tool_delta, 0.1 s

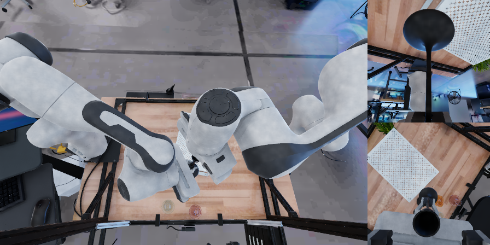R 66 519 145, 0 100 0, 54 0 -84, 61. L 65 682 146, 76 54 37, -43 0 90, 5. Camera 1050, 4 90 44, 100 -4 0

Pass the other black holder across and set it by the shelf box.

R501499517500500500501 L500500500500500500495
